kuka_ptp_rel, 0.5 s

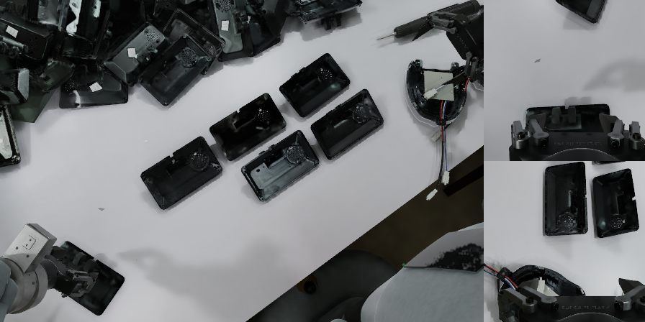R joints -97 15 53 120 -2 -17 -70, 347 -353 143, 25 25 -94, 97 0 26, 102. L joints 107 33 -24 -98 -60 7 34, 407 410 90, 14 -22 -96, -93 -36 -5, 71. Camera 162 222 947, 27 -18 -95, -57 -82 0

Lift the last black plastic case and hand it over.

R: GRIP(101.8)
L: PTP_REL {A1 1.97, A2 -2.70, A3 -1.27, A4 3.10, A5 0.92, A6 0.19, A7 1.78}
L: GRIP(70.1)
